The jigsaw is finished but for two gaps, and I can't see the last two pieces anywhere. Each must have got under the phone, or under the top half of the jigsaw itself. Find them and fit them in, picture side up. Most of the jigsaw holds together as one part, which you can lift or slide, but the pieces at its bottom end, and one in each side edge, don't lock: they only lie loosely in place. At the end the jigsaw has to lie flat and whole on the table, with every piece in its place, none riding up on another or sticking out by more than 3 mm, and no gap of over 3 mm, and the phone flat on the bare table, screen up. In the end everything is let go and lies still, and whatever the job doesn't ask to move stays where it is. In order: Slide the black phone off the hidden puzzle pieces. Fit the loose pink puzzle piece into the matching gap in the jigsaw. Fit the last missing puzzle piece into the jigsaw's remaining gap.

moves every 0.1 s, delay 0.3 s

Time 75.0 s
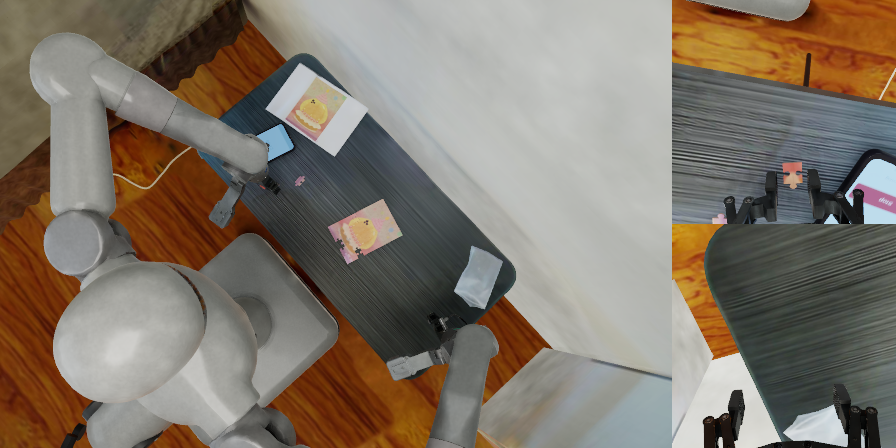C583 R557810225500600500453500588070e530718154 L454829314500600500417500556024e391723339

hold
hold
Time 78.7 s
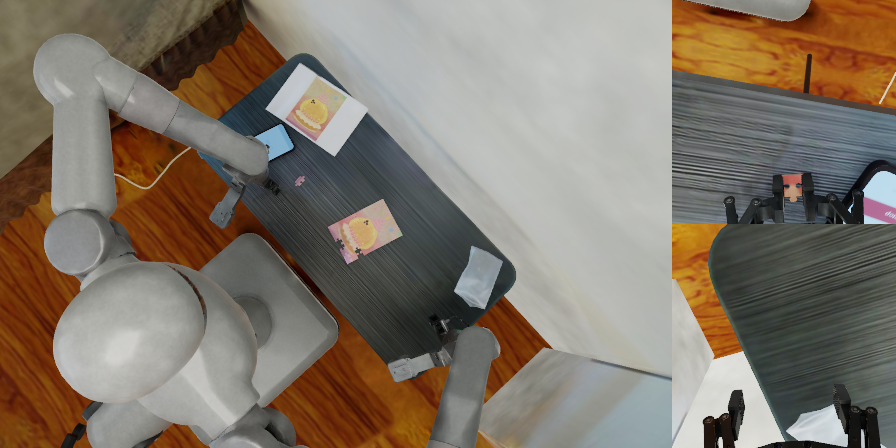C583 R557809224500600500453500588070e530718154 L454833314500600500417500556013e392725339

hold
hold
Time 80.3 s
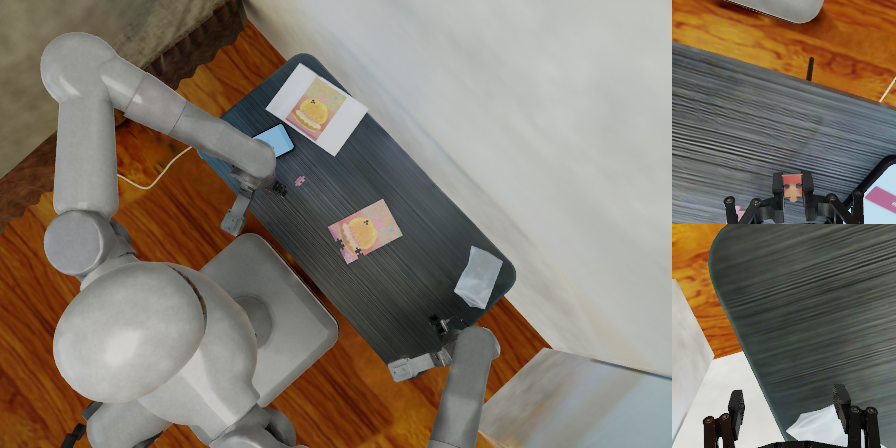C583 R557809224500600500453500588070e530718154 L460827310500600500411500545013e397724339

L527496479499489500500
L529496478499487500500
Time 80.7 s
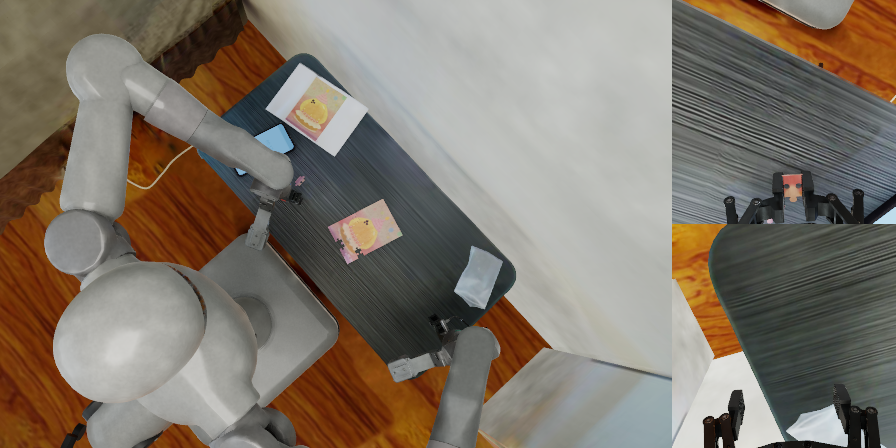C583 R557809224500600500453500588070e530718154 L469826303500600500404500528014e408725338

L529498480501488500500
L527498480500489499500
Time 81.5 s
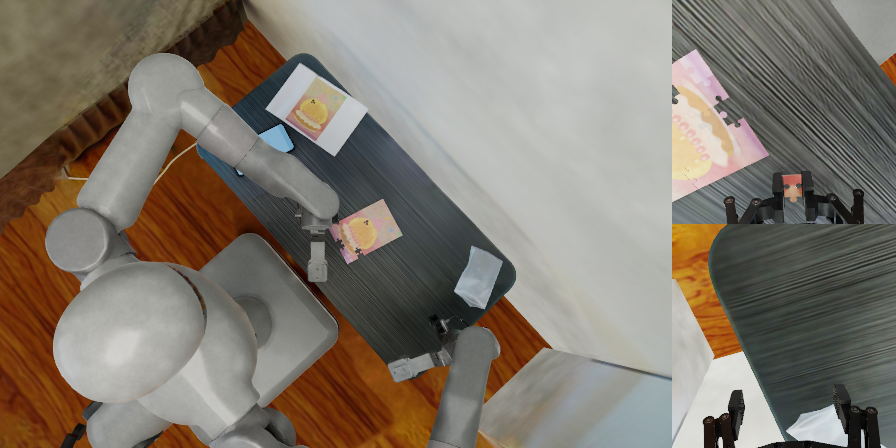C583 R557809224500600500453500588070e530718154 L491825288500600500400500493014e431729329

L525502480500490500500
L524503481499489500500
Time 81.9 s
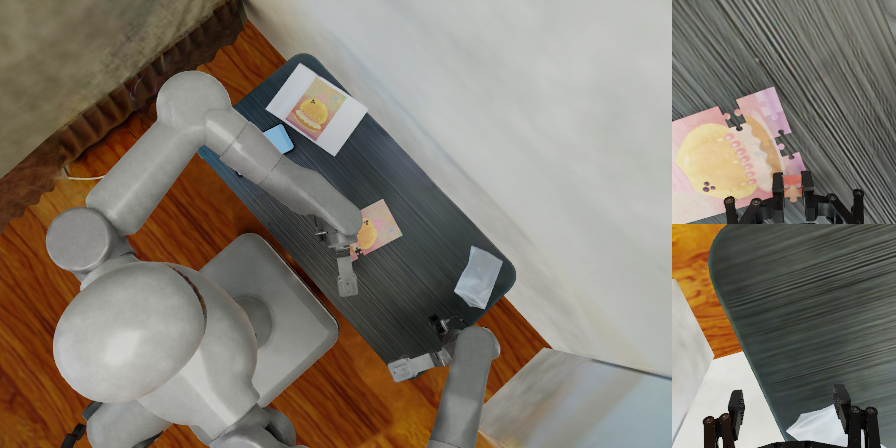C583 R557809224500600500453500588070e530718154 L502827280500600501403500476014e441733321

L509500490499496500500
L507503492499495500500
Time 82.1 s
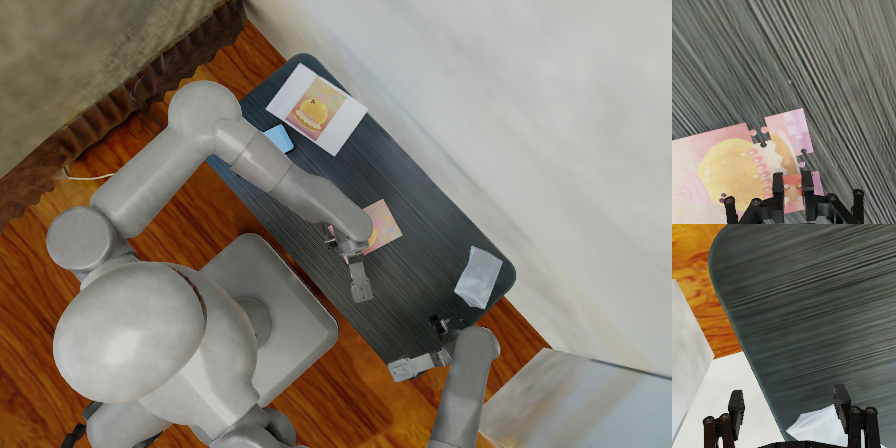C583 R557809224500600500453500588070e530718154 L506827277500600501405500469014e445735318

L507505493499494500500
L506505491499495500500
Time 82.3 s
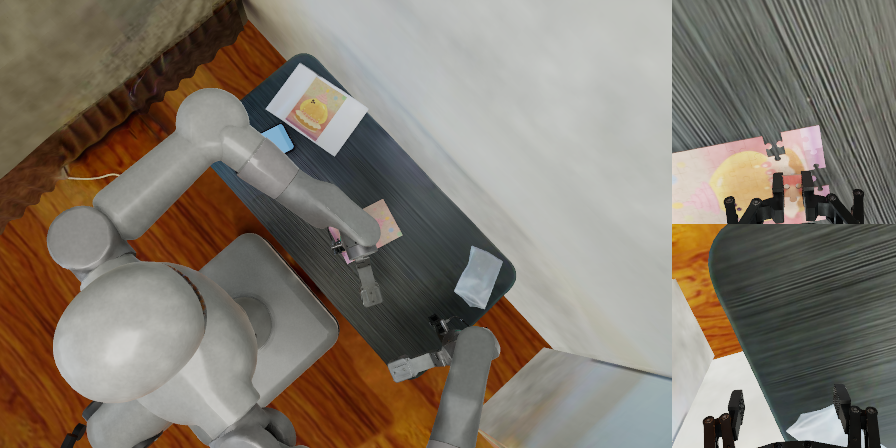C583 R557809224500600500453500588070e530718154 L508827275500600500406500466014e446736316

L505503493500495500500
L505502494499496500500
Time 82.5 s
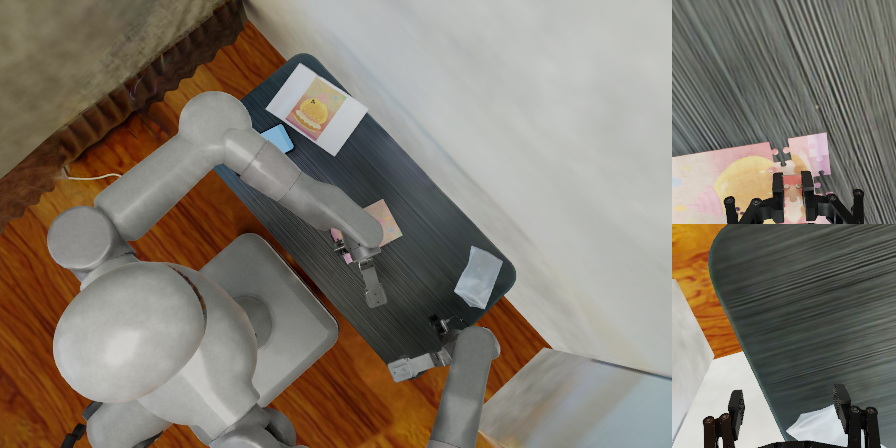C583 R557809224500600500453500588070e530718154 L510829274500600500407500462014e447737315

L505502494499496500500
L505503494499496500500
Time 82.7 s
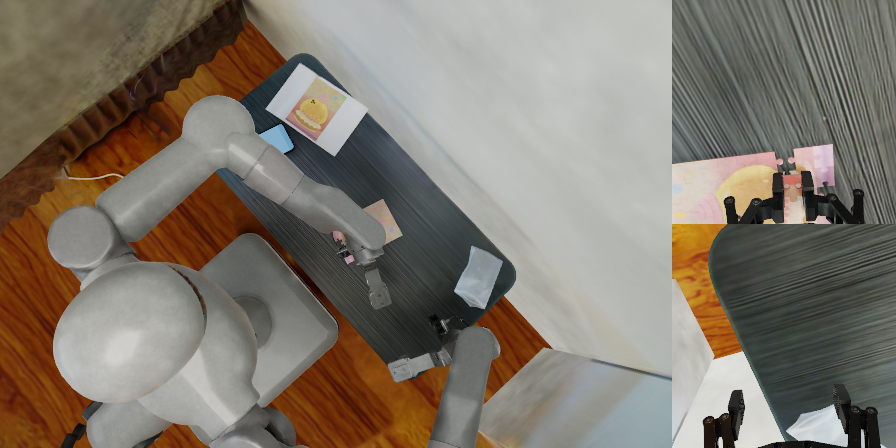C583 R557809224500600500453500588070e530718154 L511829273500600501409500459014e448739313

L504503493499497500500
L502501496
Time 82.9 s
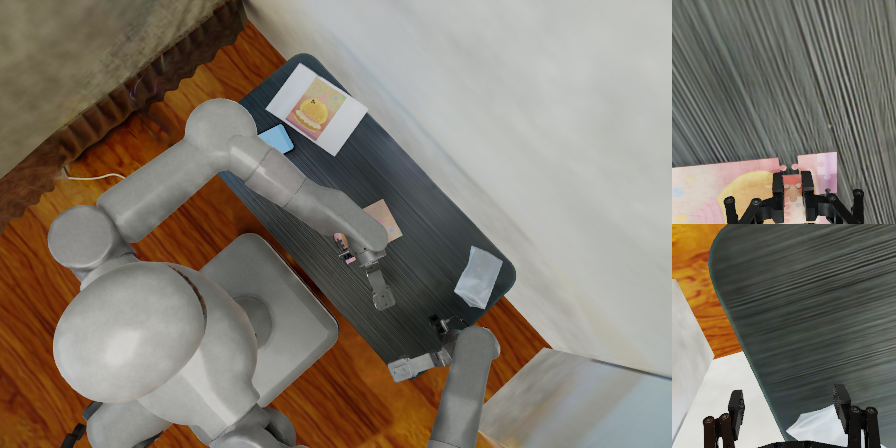C583 R557809224500600500453500588070e530718154 L512830273500600501410500456014e449740312

L500500497
L500499498
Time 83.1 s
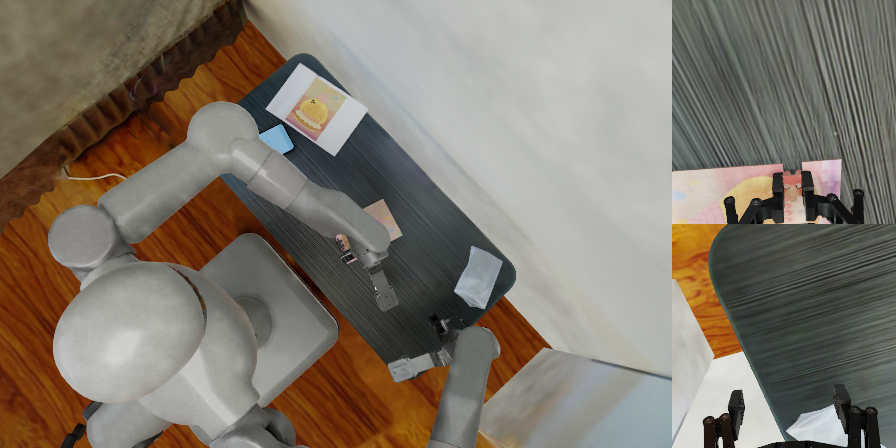C583 R557809224500600500453500588070e530718154 L513831272500600500411500454014e449741312

L500499498
L500499498
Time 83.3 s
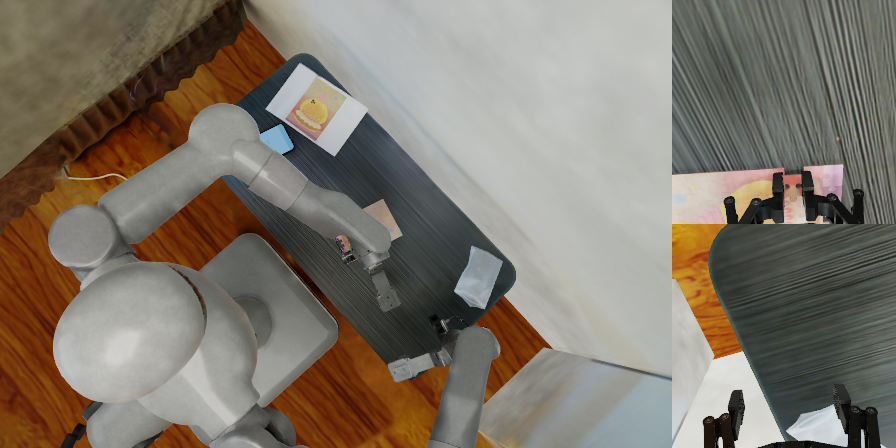C583 R557809224500600500453500588070e530718154 L513831272500600500411500454014e450741311

L500499498
L500499498
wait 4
L500501500
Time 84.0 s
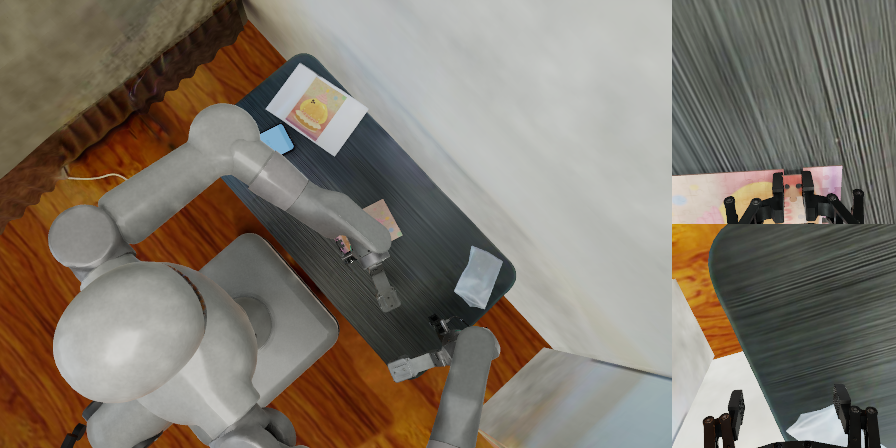C583 R557809224500600500453500588070e530718154 L513831271500600500411500454014e450741311

L500502500
L500503500
L501503501500499500500
L501502501
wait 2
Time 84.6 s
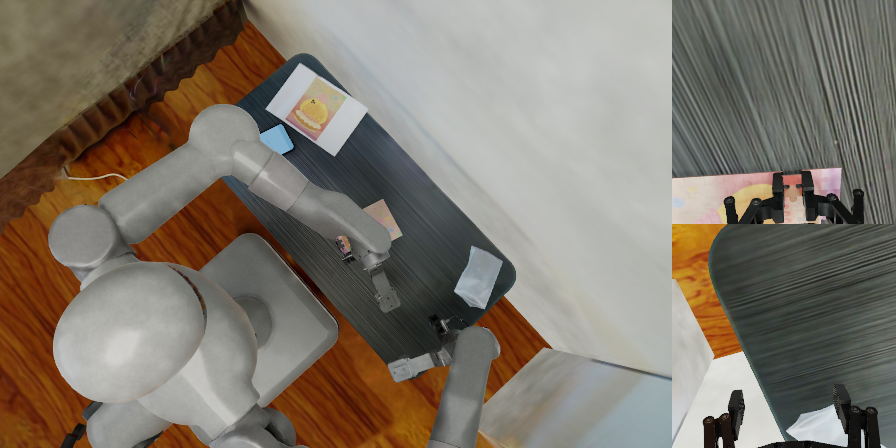C583 R557809224500600500453500588070e530718154 L513831271500600500412500453014e450742311

hold
L500501500501500500514
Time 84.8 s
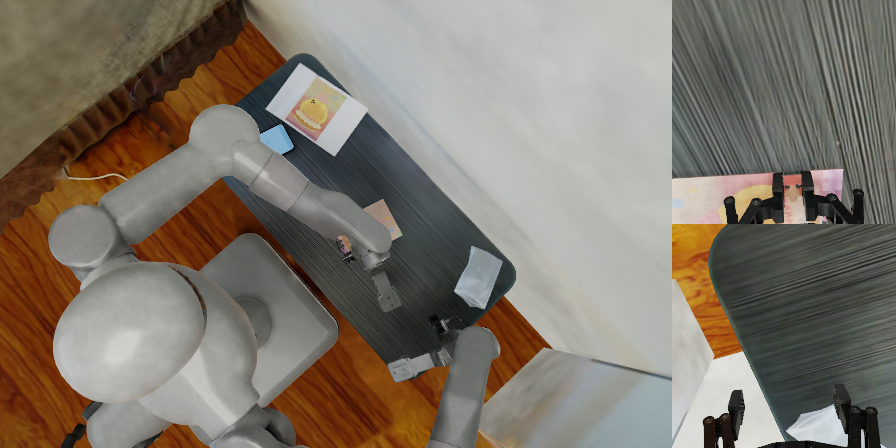C583 R557809224500600500453500588070e530718154 L513832271500600500412500453014e450742311

hold
L498500500
L498500500500500500493
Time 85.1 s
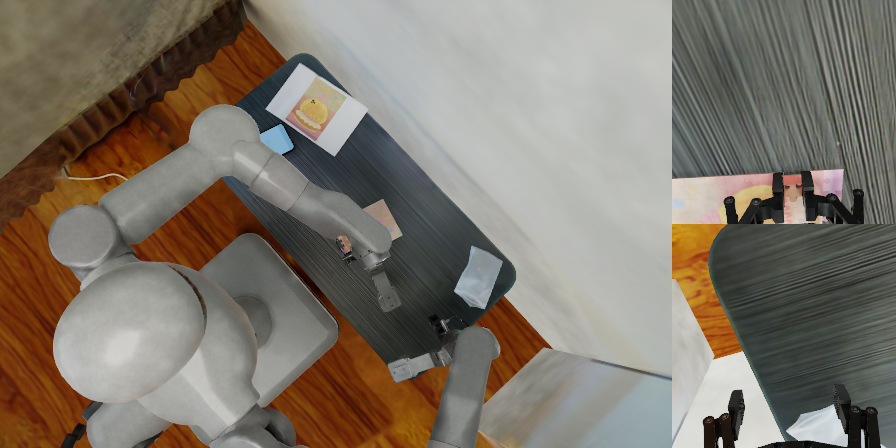C583 R557809224500600500453500588070e530718154 L513832271500600500412500453016e450742311

L498500500500500500491
L498500499500500500493
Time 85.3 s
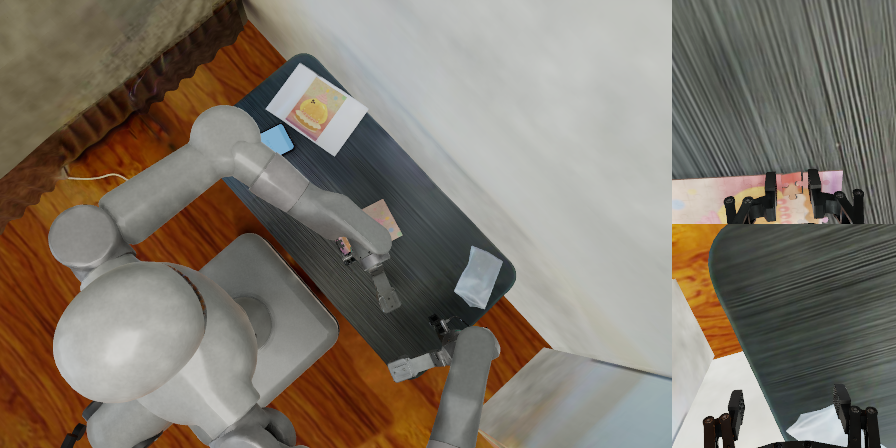C583 R557809224500600500453500588070e530718154 L513832271500600500412500453026e450742311

L498499499
L499498499
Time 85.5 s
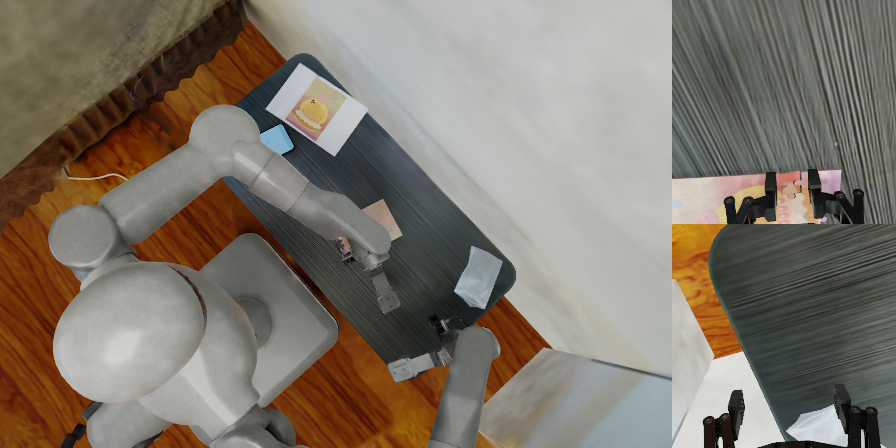C583 R557809224500600500453500588070e530718154 L513832271500600500412500453019e450742311

L499490500
L499483500
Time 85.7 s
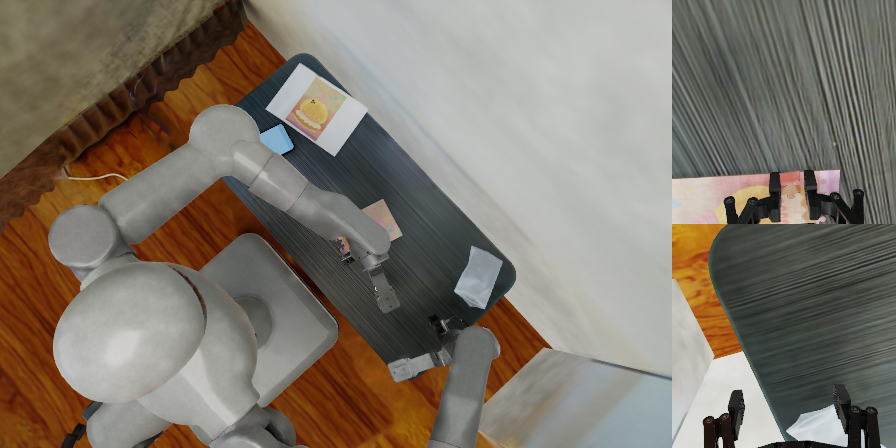C583 R557809224500600500453500588070e530718154 L512832271500600500412500453018e450742311

L501487501
L501495501
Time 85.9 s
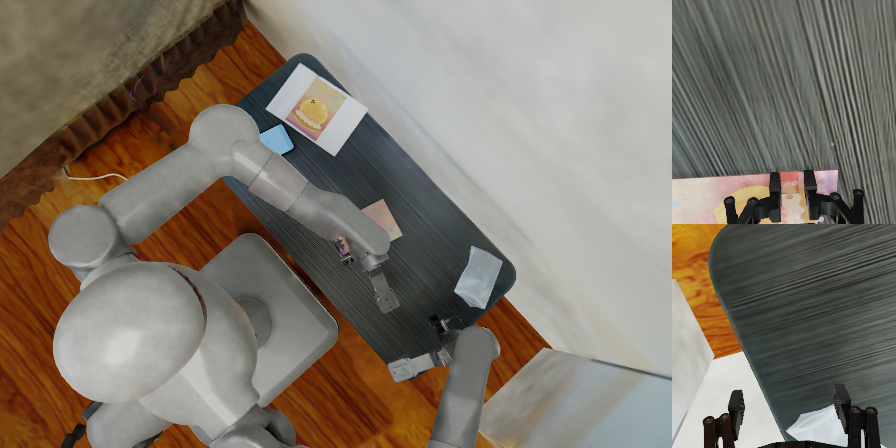C583 R557809224500600500453500588070e530718154 L512831271500600500412500453018e450741311

hold
hold
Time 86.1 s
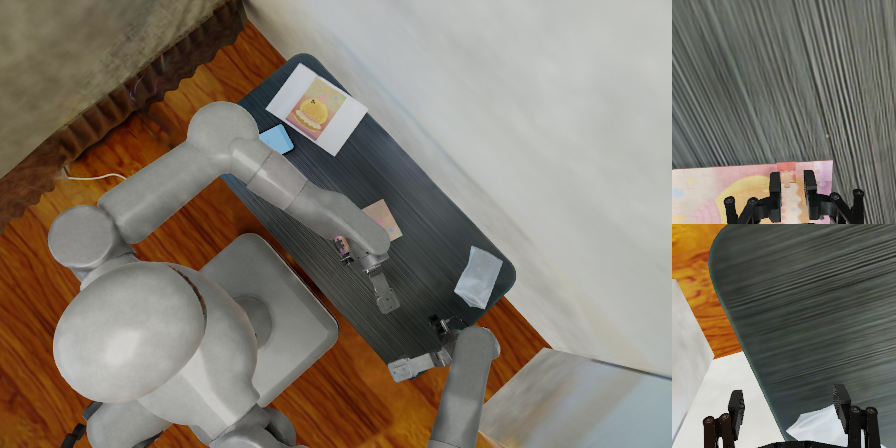C583 R557809224500600500453500588070e530718154 L512827271500600500412500453018e449740312

L493498508500508500505
L486497517500515500505
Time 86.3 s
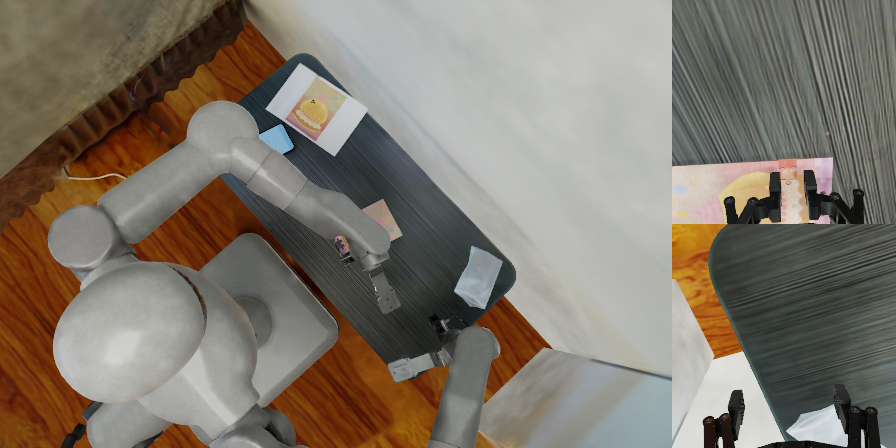C583 R557809224500600500453500588070e530718154 L512827271500600500412500453018e449739312

L482496527501518500500
L479495529501518500500
L478495529501518500500
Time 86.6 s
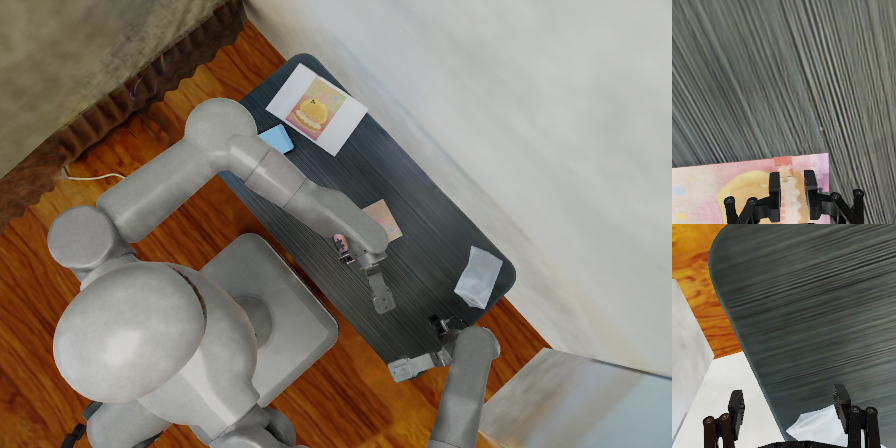C583 R557809224500600500453500588070e530718154 L509827273500600499407500463021e447737315

L478496529501518500500
L478497529501518500500
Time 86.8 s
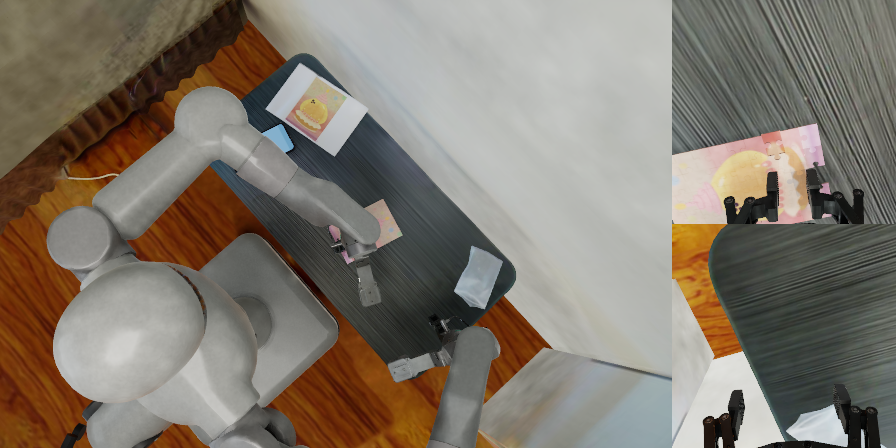C583 R557809224500600500453500588070e530718154 L505826279500600499403500476022e443733319

L478498529500518500500
L478499529500518500500
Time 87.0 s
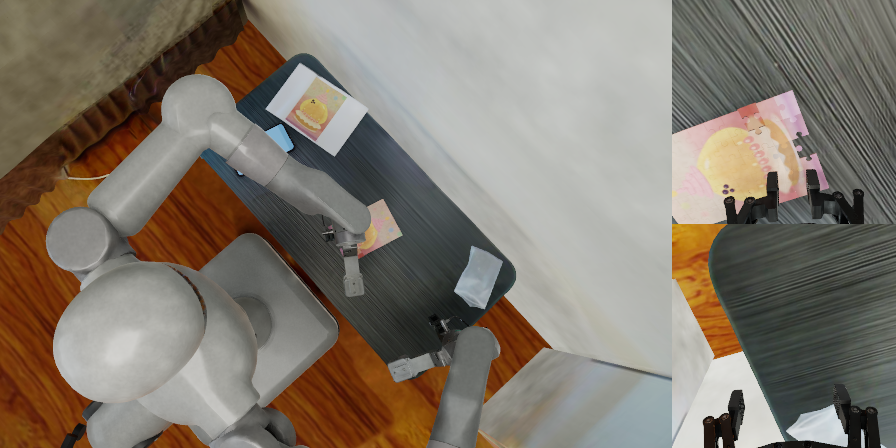C583 R557809224500600500453500588070e530718154 L501825284500600500401500489022e439730323

L478499529501518500500e478483512
L477500529501518500500e479483510
